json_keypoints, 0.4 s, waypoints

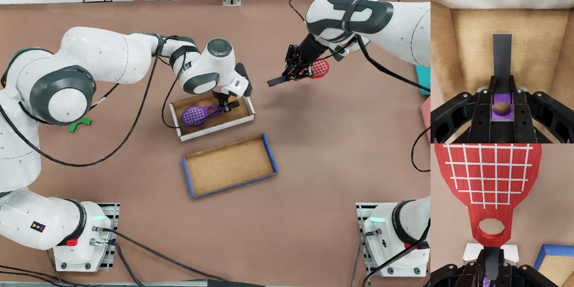R 494 -190 144, -18 42 -89, -94 -35 2, 21. L 439 40 22, -2 -1 -100, -95 -30 2, 22. Camera -65 22 1036, 33 4 -94, 1 -100 -4
{"right": {"points": [515.5, -240.8, 250.8, 513.7, -182.8, 143.7, 474.8, -197.4, 144.6]}, "left": {"points": [441.1, 40.9, 142.4, 419.1, 33.4, 22.8, 458.9, 45.8, 22.0]}}

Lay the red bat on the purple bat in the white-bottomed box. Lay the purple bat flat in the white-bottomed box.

{"right": {"points": [523.1, -220.9, 234.4, 515.4, -166.2, 127.4, 496.3, -172.2, 127.6]}, "left": {"points": [441.9, 41.4, 140.6, 432.7, 38.5, 20.5, 452.0, 44.5, 20.6]}}
